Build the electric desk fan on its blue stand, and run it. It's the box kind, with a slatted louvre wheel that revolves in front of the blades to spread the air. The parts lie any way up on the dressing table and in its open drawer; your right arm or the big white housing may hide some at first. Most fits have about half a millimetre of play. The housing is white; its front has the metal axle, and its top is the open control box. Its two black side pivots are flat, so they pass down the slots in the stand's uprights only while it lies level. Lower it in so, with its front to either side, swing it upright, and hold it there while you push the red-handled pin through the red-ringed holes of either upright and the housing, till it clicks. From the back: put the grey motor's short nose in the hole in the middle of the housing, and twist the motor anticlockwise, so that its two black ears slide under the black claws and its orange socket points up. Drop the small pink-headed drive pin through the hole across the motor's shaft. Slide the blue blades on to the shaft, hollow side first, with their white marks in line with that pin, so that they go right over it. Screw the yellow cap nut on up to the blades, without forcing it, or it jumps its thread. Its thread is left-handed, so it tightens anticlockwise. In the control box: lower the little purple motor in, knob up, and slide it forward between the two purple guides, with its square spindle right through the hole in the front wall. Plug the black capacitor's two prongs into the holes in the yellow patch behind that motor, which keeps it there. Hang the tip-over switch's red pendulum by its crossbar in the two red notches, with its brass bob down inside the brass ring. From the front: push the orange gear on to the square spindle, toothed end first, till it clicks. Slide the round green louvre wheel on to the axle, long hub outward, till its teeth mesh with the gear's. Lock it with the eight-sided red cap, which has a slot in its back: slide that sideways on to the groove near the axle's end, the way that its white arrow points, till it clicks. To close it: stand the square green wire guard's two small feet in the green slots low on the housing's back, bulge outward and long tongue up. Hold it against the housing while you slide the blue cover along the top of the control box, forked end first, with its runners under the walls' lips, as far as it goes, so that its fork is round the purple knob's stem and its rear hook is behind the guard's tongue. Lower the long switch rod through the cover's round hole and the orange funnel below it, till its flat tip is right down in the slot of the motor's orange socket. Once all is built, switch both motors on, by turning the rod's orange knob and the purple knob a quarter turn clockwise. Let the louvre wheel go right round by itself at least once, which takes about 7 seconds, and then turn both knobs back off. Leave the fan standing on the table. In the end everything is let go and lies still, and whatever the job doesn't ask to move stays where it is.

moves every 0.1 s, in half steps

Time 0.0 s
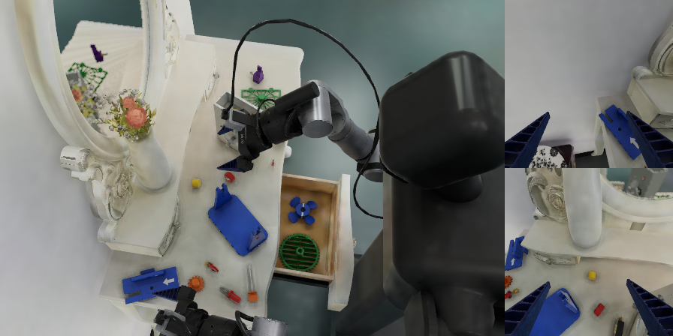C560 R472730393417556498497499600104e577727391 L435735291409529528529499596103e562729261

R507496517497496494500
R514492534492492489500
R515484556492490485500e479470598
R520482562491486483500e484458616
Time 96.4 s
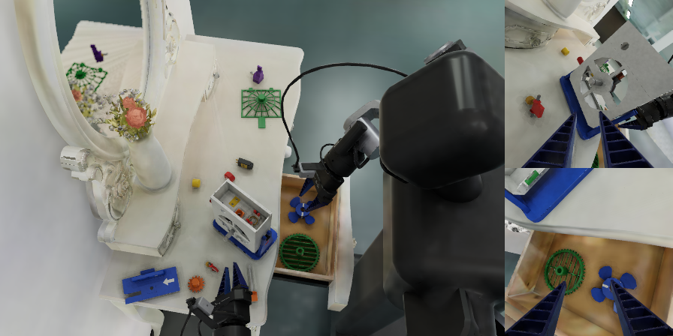C560 R534788381445578470483524596061e620695427 L481761328490514598567428517031e521697237

R531536519518528489500
R533538515521528493500e562546391
R534540511521528493500
R532540511519524493500
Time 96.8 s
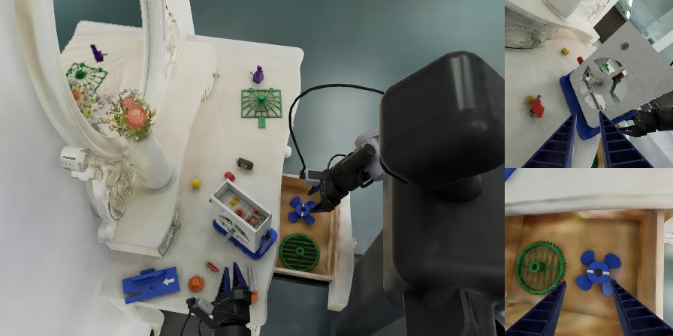C560 R539796385446584495503508600061e631703406 L481761328490514598567428517031e521697237

R526536508515520494500
R523532504513518494500
R514518500508510497500
R506516497
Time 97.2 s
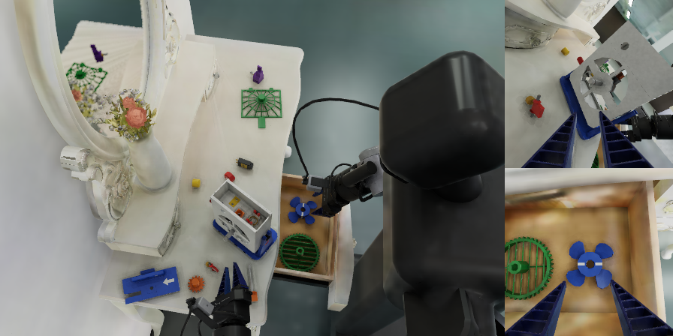C560 R543801386449585507513500599061e633707393 L481761328490514598567428517031e521697237

R498518502502502498500
R494516501
R494512501502502500500
R496512503
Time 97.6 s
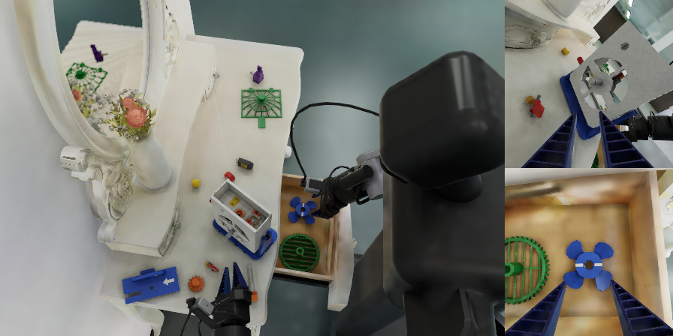C560 R542804387449586508514499599061e631709391 L481761328490514598567428517031e521697237

R496512501500502500500
R496512503502504498500
R494508503
R498504500e496502511
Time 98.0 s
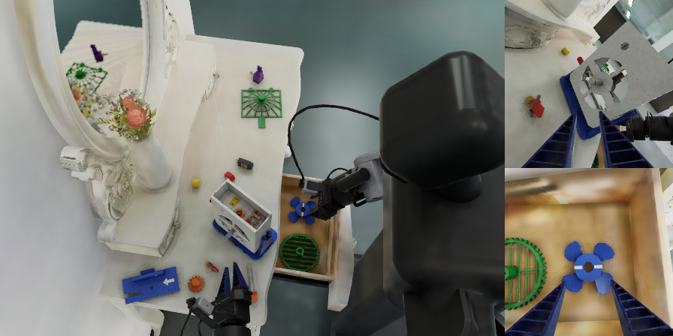C560 R541806387450586510516498599061e630711390 L481761328490514598567428517031e521697237

Re498500512
hold
hold
hold
R492514501
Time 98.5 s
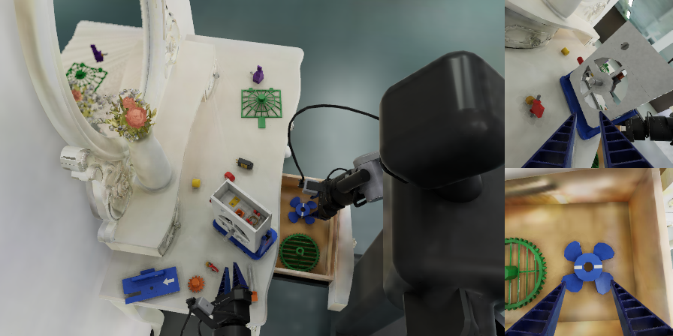C560 R541807387450586510516498599061e629711391 L481761328490514598567428517031e521697237

R485530504498498502500
R488520502
R493518505
R486520502
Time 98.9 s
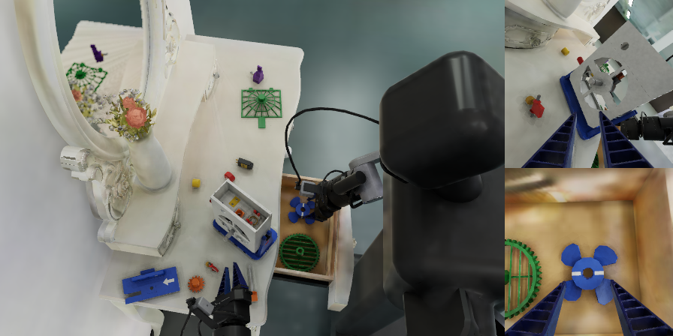C560 R538811387449586509515499599061e626713392 L481761328490514598567428517031e521697237

R486520502
R492512501
R494510501e490504514
R492510499e488506514
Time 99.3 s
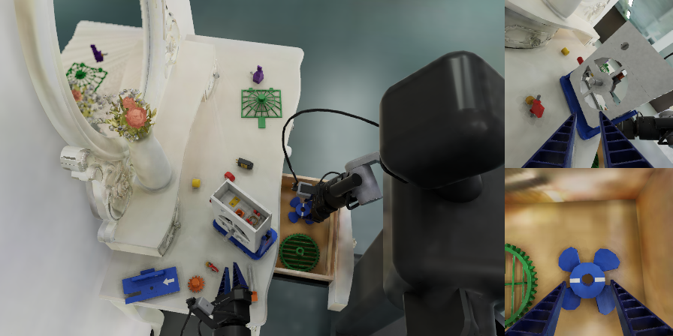C560 R537814388449586509516499599061e623715393 L481761328490514598567428517031e521697237

R492510499
R492510499
R492510499
R492510499
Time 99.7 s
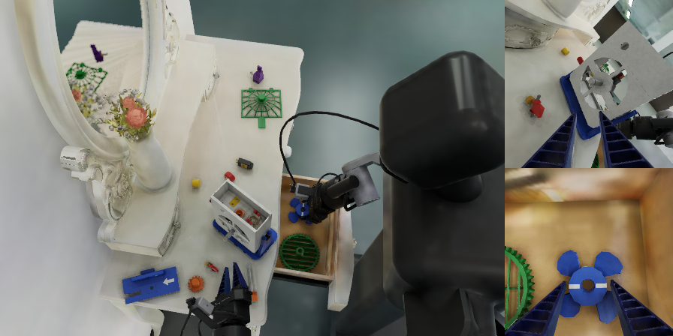C560 R535816388449586509515499599061e621716394 L481761328490514598567428517031e521697237

R496506501
hold
hold
hold
hold
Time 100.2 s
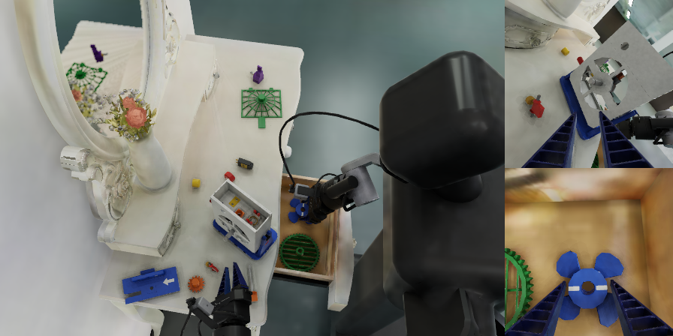C560 R535817388449586509515499599061e621717394 L481761328490514598567428517031e521697237

R500500500500500500460
R500500500500500500460
R500500500500500500460
R500500500500500500460
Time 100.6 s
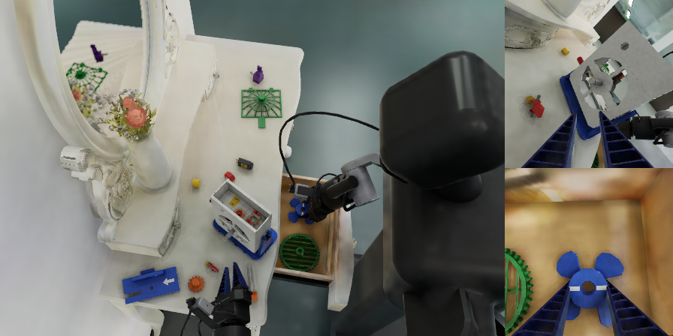C560 R535817388449586509515499599046e621716394 L481761328490514598567428517031e521697237

R500500500500500500460
R500500500500500500460
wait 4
R500480498
R502460498
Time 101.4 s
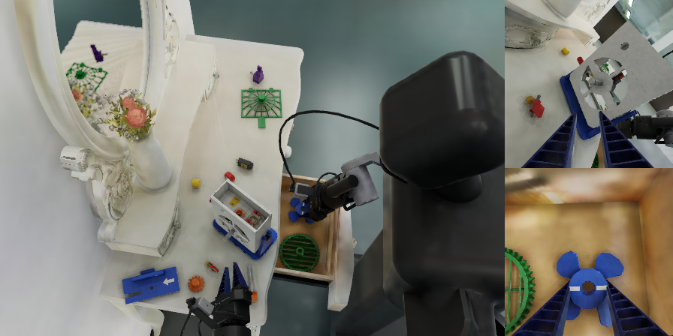C560 R535814388449586509516499599046e622715395 L481761328490514598567428517031e521697237

R505446491491502506490
R510440484479504509490
R512440484474506512490
R510442484470508515490
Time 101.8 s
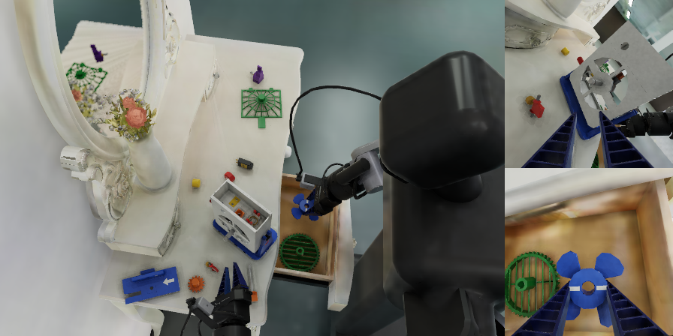C560 R537802384443582497519516597046e629708401 L481761328490514598567428517031e521697237

R514444484468508515490
R514444486468508515490
R512444484468508515490
R509444482468508515490
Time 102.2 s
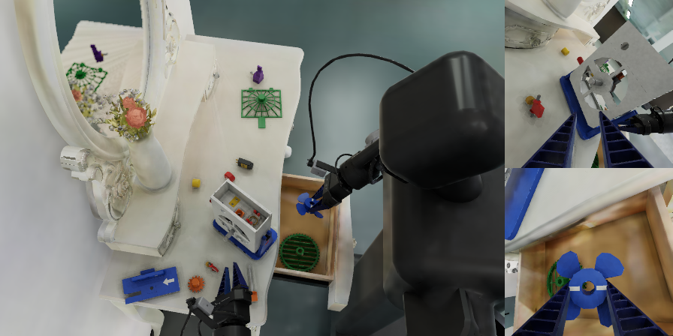C560 R538792381434574483521539590046e634698409 L481761328490514598567428517031e521697237

R501446482468506515490
R495446481468506513490
R485450484468508513490
R475452484468508513490
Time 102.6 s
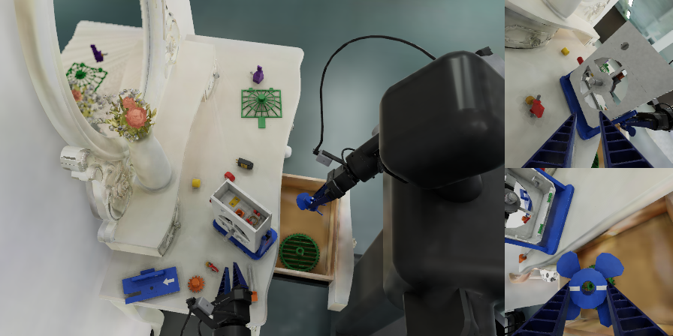C560 R536778377424558470521565573046e632690420 L481761328490514598567428517031e521697237

R466460487468506515490
R460462488468506515490
R456470493468506513490
R452472493468506515490
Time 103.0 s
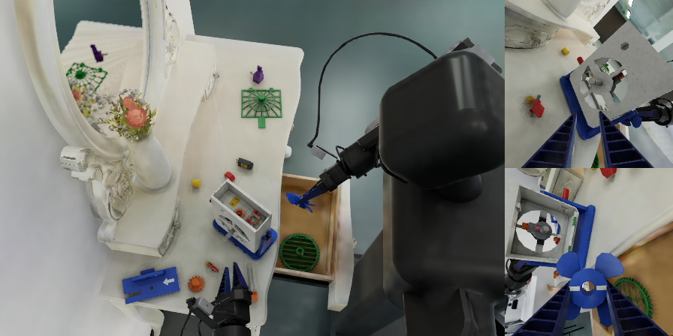C560 R526770375416540462516583553046e623691427 L481761328490514598567428517031e521697237

R450476494468508515490
R448478494468508515490
R446480494468506515490
R446482494468506515490
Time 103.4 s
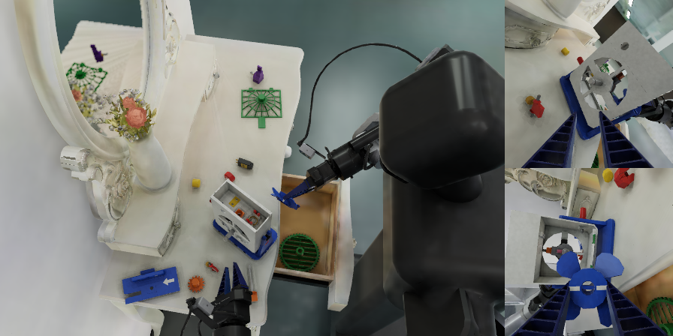C560 R515765375410520460508595530046e614698428 L481761328490514598567428517031e521697237

R448482494468508515490
R448480492468508513490
R452484491474506512490
R458486490480504511490
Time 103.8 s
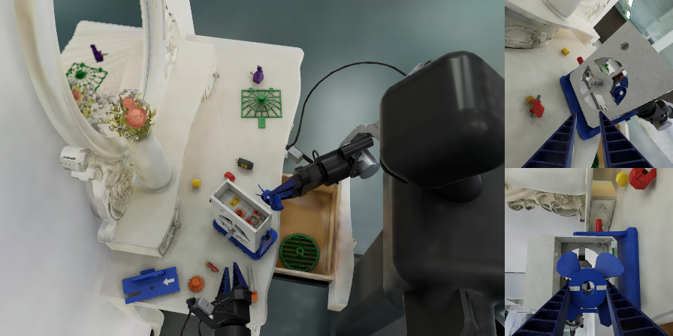C560 R504760373407502463499600508046e606707424 L481761328490514598567428517031e521697237

R466490491483504509490
R481494493490502504490
R488498490
R488500486
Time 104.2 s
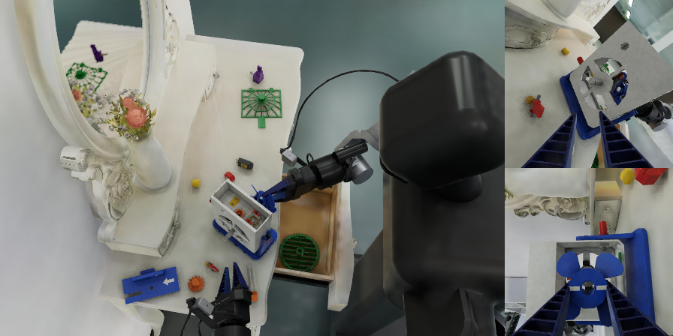C560 R500760372407498464497600502046e603710422 L481761328490514598567428517031e521697237

R485496484
R488496490
R489496492
R488496490
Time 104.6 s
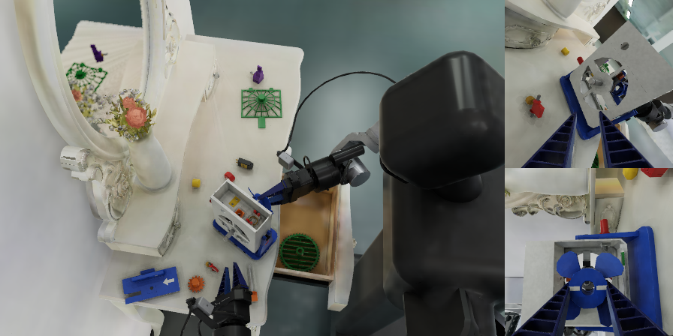C560 R498759370407498464497600502046e602712421 L481761328490514598567428517031e521697237

R490496489
R490496489
R493498495
R498498498
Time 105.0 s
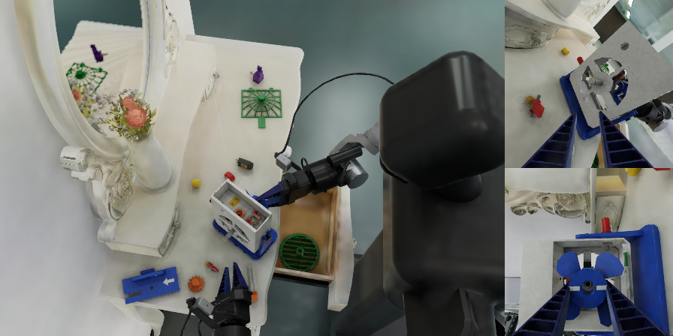C560 R496759368407498464497600502046e602713420 L481761328490514598567428517031e521697237

hold
hold
R494498491
R492498485502502500490
R487496482
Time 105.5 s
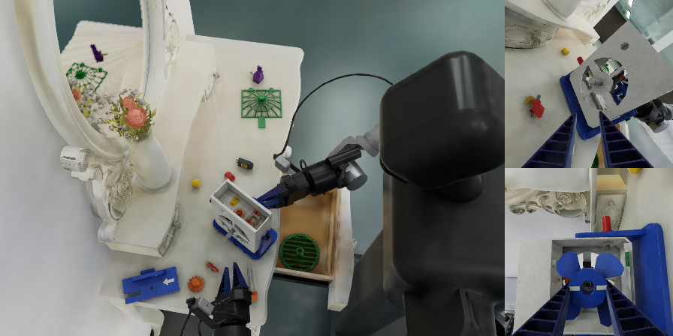C560 R495759366406498465497600503046e601714419 L481761328490514598567428517031e521697237

R489498483
R492498489
R491498491
R490498489
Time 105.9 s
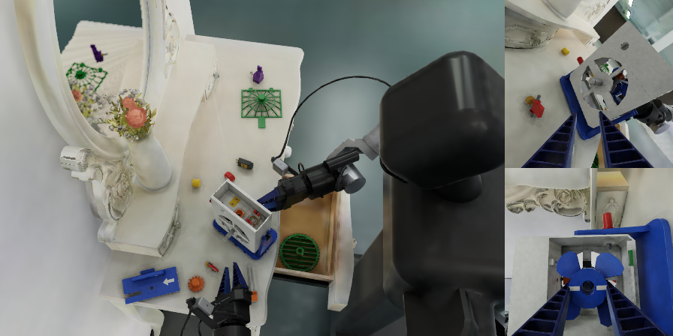C560 R493759364406498465497600502046e601715417 L481761328490514598567428517031e521697237

R493498491
R493500493
R493498491
R493500491
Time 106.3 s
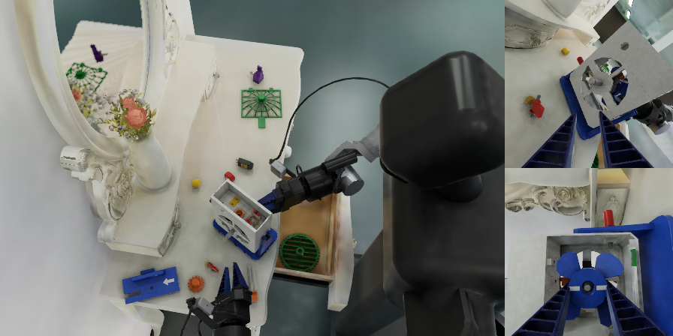C560 R492759363406498465497600502046e600716417 L481761328490514598567428517031e521697237

R495498495
hold
hold
hold
R497500494
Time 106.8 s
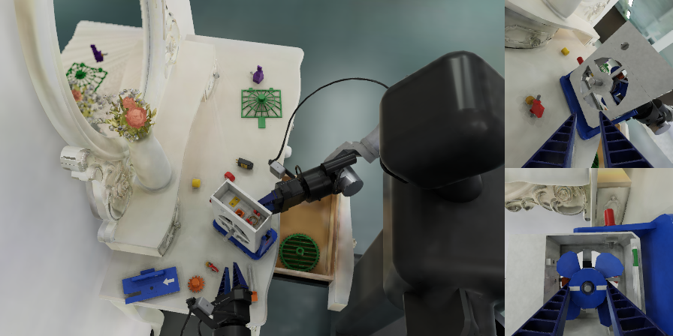C560 R491759362406498465497600502046e600716416 L481761328490514598567428517031e521697237

R494500491
R493500491
R493500493
R493500493
